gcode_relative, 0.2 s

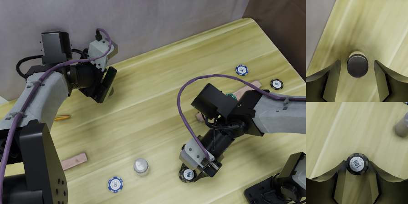R 128 -55 41, -31 78 -55, 94 35 -3, 39. L 452 63 50, 28 -63 -73, -91 -42 2, 60. Camera 56 80 702, 40 -18 -90, -41 -91 0

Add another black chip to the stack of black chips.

T1 G91 G1 X0.1 Y-0.4 Z0.0 A0.0 B0.0 C0.0 S26.3
T2 G91 G1 X0.0 Y-0.4 Z0.8 A0.0 B0.0 C0.0 S59.9
